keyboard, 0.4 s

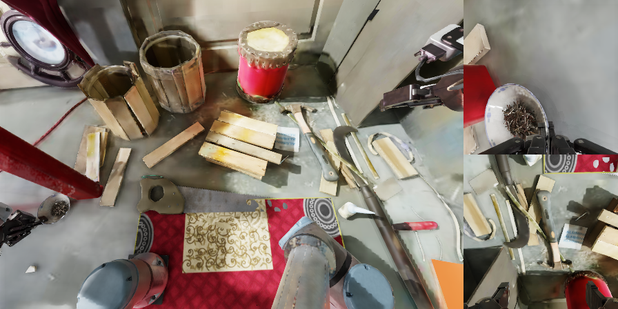R 374 340 294, 2 88 48, -100 3 0, 88. L -693 731 107, 27 85 45, -44 52 -73, 4. Camera 764, -1 89 45, 100 1 0

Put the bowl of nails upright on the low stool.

L> d1 r4 s1 x4
